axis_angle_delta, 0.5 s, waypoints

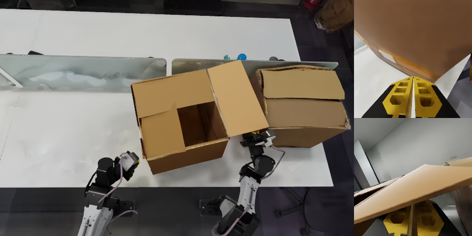R 338 -346 325, 94 24 25, 32 -89 -33, 0. L 211 146 189, 60 -62 -51, -72 -70 0, 0. Camera 21 10 1183, 37 -5 -93, -1 -100 5

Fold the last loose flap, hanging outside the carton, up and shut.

right position: -0.8 2.5 7.1; rotation: -0.72 -0.39 0.57 19.7
left position: 0.0 0.1 0.0; rotation: 0.02 0.28 0.96 0.5
